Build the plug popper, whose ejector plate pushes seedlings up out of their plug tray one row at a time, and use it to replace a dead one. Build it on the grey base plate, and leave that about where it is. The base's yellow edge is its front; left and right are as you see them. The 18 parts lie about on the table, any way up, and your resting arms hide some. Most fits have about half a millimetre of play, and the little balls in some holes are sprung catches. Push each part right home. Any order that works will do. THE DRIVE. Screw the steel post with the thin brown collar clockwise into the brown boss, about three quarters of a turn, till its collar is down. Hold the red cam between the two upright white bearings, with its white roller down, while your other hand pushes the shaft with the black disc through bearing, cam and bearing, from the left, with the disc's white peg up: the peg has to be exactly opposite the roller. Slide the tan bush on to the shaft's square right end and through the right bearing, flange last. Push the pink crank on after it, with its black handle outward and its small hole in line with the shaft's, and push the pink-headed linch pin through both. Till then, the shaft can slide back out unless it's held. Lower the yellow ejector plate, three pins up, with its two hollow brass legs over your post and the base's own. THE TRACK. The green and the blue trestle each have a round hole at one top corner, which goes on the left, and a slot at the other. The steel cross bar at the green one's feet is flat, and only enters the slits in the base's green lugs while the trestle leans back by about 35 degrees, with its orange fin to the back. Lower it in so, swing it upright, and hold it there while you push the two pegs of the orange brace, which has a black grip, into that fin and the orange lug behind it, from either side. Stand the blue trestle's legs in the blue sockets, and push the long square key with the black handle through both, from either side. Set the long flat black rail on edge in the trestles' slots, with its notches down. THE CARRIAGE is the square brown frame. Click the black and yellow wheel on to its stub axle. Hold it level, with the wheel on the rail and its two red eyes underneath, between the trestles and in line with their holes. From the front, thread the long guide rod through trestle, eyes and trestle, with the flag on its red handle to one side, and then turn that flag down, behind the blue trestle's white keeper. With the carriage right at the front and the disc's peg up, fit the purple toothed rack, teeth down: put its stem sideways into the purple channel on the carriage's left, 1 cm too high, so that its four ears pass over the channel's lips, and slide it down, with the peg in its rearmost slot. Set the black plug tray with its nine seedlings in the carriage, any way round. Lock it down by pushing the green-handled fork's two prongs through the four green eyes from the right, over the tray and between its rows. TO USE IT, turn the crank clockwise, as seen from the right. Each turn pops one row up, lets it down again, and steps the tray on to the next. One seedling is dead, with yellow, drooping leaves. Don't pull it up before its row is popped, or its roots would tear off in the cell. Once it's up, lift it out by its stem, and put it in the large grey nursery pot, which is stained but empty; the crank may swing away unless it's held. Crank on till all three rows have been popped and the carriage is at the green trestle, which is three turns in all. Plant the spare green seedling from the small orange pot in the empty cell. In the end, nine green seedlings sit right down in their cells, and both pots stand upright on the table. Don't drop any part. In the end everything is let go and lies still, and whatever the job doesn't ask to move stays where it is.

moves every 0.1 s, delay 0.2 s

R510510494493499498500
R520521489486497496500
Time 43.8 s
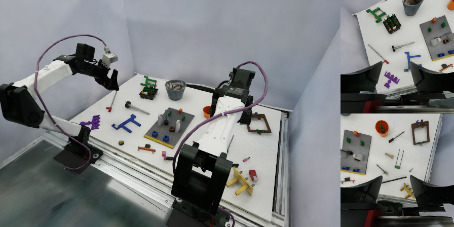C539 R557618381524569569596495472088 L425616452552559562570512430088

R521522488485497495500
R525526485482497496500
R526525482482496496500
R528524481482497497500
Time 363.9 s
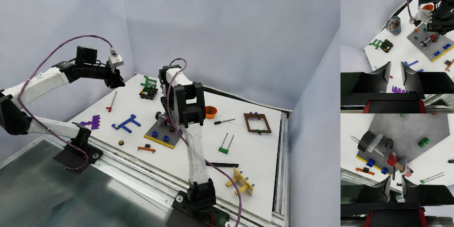C539 R502651418498600508595500531033 L442607443573541554542536417032

R491503508503496502500
R491503508503496502500
R491503508503496502500
R492503508503496502500
R494503506502497502500
R497501505
R500500503
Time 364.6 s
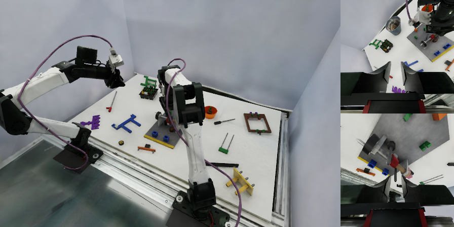C539 R500651419497600509594500534033 L442607443573541554542536417032

R500500502
R500500502
R501500502
R501500502
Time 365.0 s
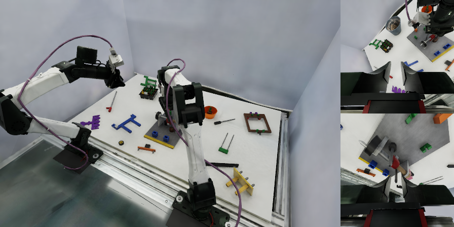C539 R500651419496599510594501535033 L442607443573541554542536417032

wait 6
R501499501501501500467
R501499501501501500467
R501499501500501500479
R500499500500501500493
R500499500500501500493
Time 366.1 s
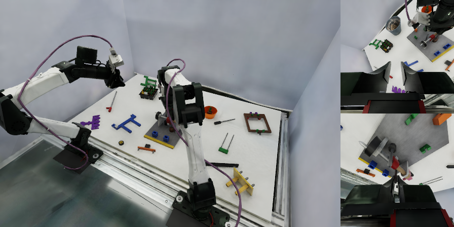C539 R500652420496599510594501535008 L442607443573541554542536417032

R500499500500501500493
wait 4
R500502501500505500493
R500504501501509500493
R501505501501516500493
R502506501500522500493
R502506501500527501493
R501506501500530501493
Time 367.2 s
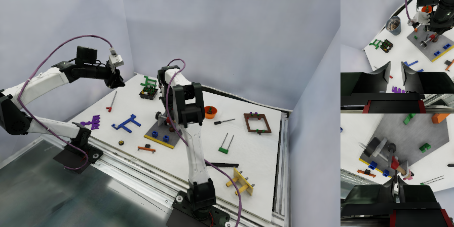C539 R500652420497599510595500531008 L442607443573541554542536417032

R501506501500532501493
R501506501501533500492
R501506501501534500492
R501506501501534500492
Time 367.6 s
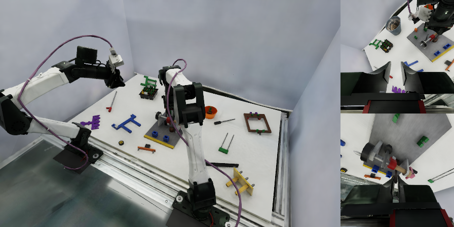C539 R500652420499599511600500509008 L442607443573541554542536417032

R501506501501534501492
R501506501501534501492
R501506501501534501492
R501506501501534501492
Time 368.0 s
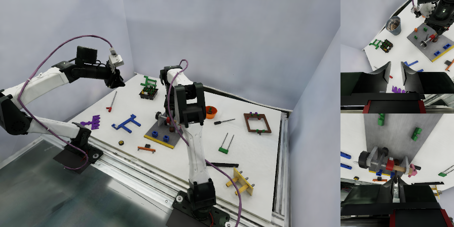C539 R500652420502599511598500482008 L442607443573541554542536417032

R500506501501534501492
R501506501501535501492
R501505501501535500492
R501506501501535500492
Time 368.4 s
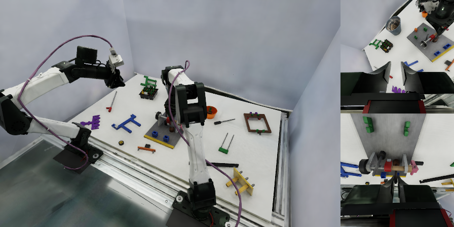C539 R501652420504599510590500457008 L442607443573541554542536417032

R501505501501534500492
R502505501502534500492
R502505501502534500492
R503505501502535499492
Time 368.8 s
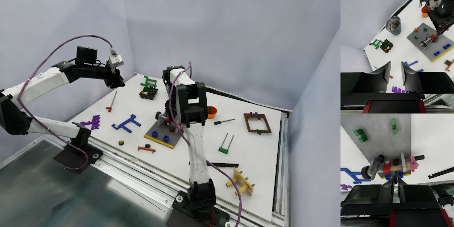C539 R501652420506600507575500434008 L442607443573541554542536417032

R503505501502535499492
R503505501502535499492
R503505501502534499492
R503505501501534499492
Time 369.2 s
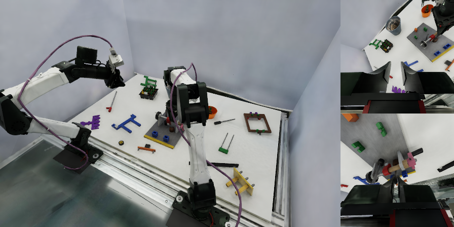C539 R501652420508600506555500416008 L442607443573541554542536417032

R503505501501534499492
R503505501502534499492
R503505500502534499492
R503505500502534499492
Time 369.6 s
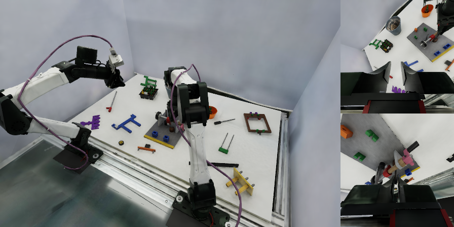C539 R501652419510599502531499405008 L442607443573541554542536417032

R503505498501530499492
R502504496500527499492
R502502497500521499492
R502499498501516499492
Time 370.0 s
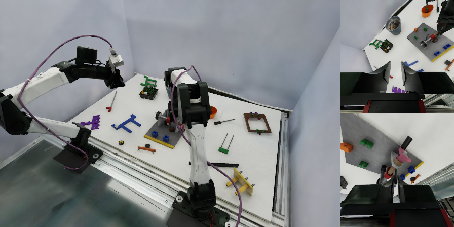C539 R501652419510599500505500400008 L442607443573541554542536417032

R502499499501511499492
R502499499501508499492
R502499499501506499493
R502499499501505499493
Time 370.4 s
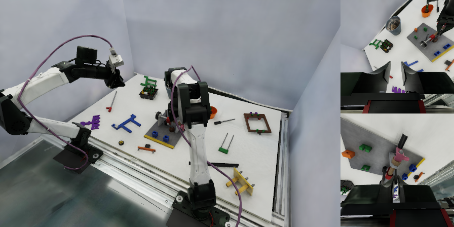C539 R501652419510599498493499400008 L442607443573541554542536417032

R502499499501504499493
R502499499501504499493
R502499499501504499493
R502499499501504499493
R502499499501504499493
R502499499501504499493
R502499499501503499493
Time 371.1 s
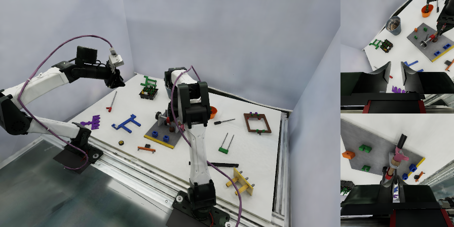C539 R501652419510599498492499400008 L442607443573541554542536417032

R502499499501503499493
hold
R502499499
hold
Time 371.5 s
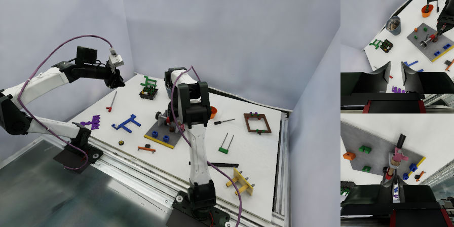C539 R501652419510599498489499401008 L442607443573541554542536417032

R502499499501500498520
R502499499501499498520
R502499499501499498518
R502497497500497498500
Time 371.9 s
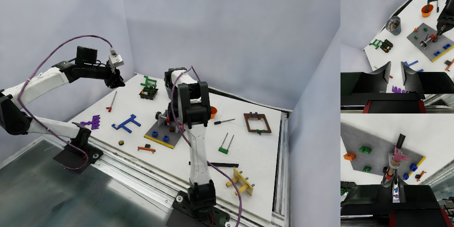C539 R501653419510599499487500401017 L442607443573541554542536417032

R502497495499497498500
R502496495499497498500
R502496494499496498500
R502496494499496498500
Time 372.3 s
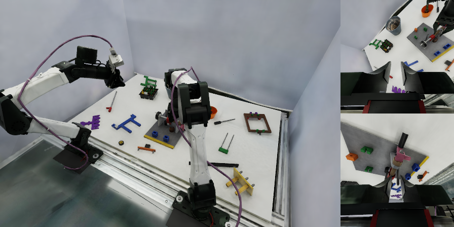C539 R501653420510600500486502401027 L442607443573541554542536417032

R502496494498496498500
R502495494498496498500
R502495494498496498500
R502495494499496498500
R502495494499496498500
R502495494498496498500
R502495494498496498500
R502495494498496498500
R502495494498496498500
R502495494498496498500
R502495494499496498500
R502495496499496499500
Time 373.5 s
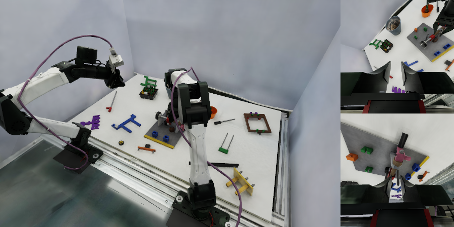C539 R501653420510600500485502401027 L442607443573541554542536417032

R501495497500497499500
R500496498
R500495499
R500495499
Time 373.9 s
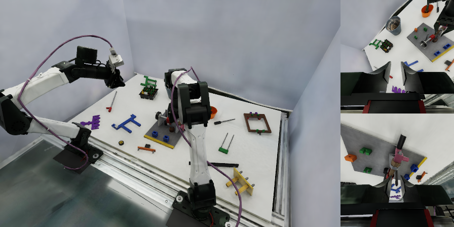C539 R502653419511599499487500401027 L442607443573541554542536417032

R500495499
R500495499
R500495499
R499495499
R499495500
R499495500
R492493498499499500500
R485490495497500500500
R473484496498497504500
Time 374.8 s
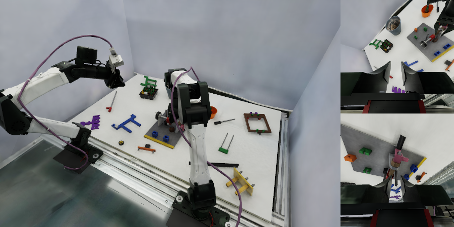C539 R502653419511599498487500401027 L442607443573541554542536417032

R465485496498496508500
R471476489500493512500
R478466483502491516500
R489452479507488517500
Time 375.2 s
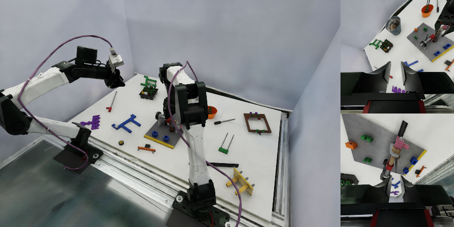C539 R495646419509600503492503400027 L442607443573541554542536417032

R496436477513486519500
R507432474517483518500
R518437475518482516500
R531452474519480512500
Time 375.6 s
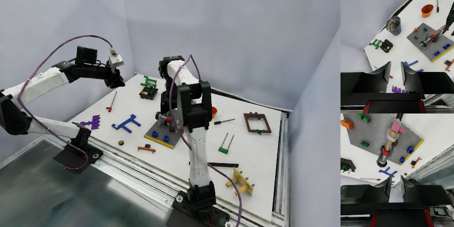C539 R491632414495599510502511401027 L442607443573541554542536417032

R537461475520478509500
R539475477519479504500
R537481482518481501500
R534488486517482499500
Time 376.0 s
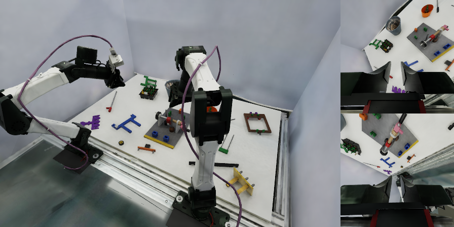C539 R502614403484595526513528405027 L442607443573541554542536417032

R525494492514485499500
R527499493513486498500
R530502493512487496500
R536504491513488494500
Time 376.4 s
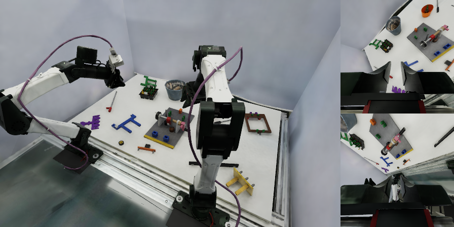C539 R514610396483592536525540412027 L442607443573541554542536417032

R531503494512490495500
R530505493511490494500
R531507493510490493500
R537512491509491492500
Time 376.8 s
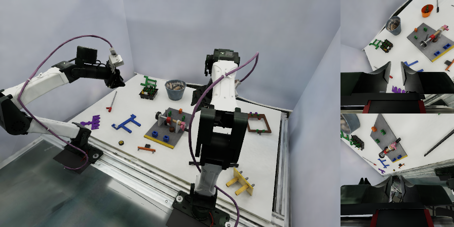C539 R525610390486590542533544416027 L442607443573541554542536417032

R532510494508492493500
R531511493507491492500
R531513493506491492500
R536517489505492491500
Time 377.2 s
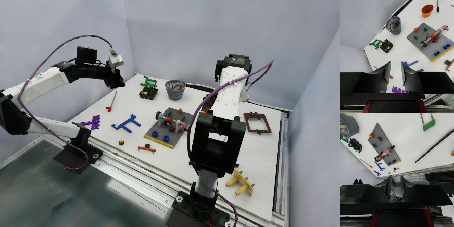C539 R535613384492589544539544419027 L442607443573541554542536417032

R530515493505493493500
R529515492503493493500
R530516490502493492500
R535520486500494491500
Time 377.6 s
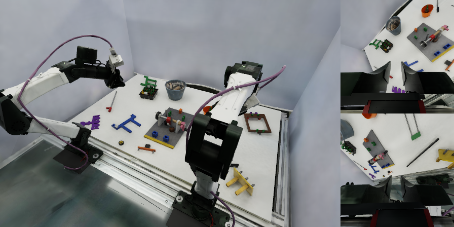C539 R544617378497590543545540420027 L442607443573541554542536417032

R531518488500495492500
R531519486499495493500
R532522484497495494500
R535526480495496494500
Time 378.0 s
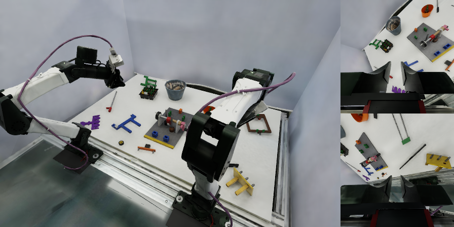C539 R552622372501591540549535420027 L442607443573541554542536417032

R530524484495496495500
R528525482493496498500
R527527478492497500500
R529532471489499502500
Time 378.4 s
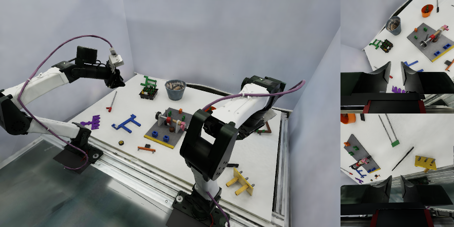C539 R559627365505594535552528419027 L442607443573541554542536417032

R522528475491499502500
R519528474489499505500
R517529471487499508500
R516529470486500510500
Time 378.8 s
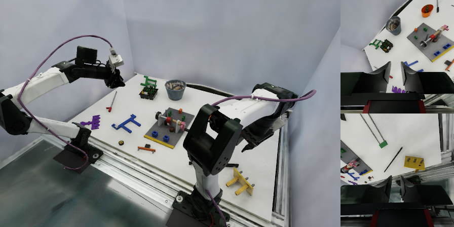C539 R566633356505597526551520416027 L442607443573541554542536417032

R516529470483502513500
R516526471483502514500
R517525478483503515500
R519524484483503514500
